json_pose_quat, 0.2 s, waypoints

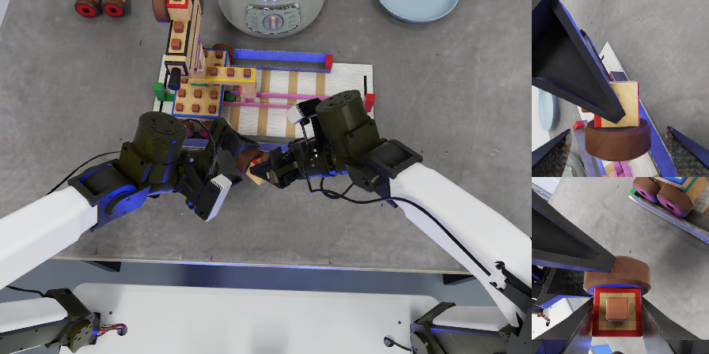R 257 -7 151, 9 80 -59, 55 -53 -64, 31. L 265 22 154, 36 -71 -60, -50 40 -77, 70. Camera -2 -28 795, 35 2 -94, 3 -100 -1
{"right": {"position": [0.257, -0.007, 0.151], "rotation": [0.421, -0.859, -0.238, -0.167], "gripper": 0.031}, "left": {"position": [0.265, 0.022, 0.154], "rotation": [0.044, -0.324, 0.834, -0.444], "gripper": 0.070}}

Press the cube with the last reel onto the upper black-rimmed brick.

{"right": {"rotation": [0.421, -0.859, -0.239, -0.167], "gripper": 0.000}, "left": {"position": [0.269, 0.017, 0.150], "rotation": [0.046, -0.329, 0.832, -0.444]}}
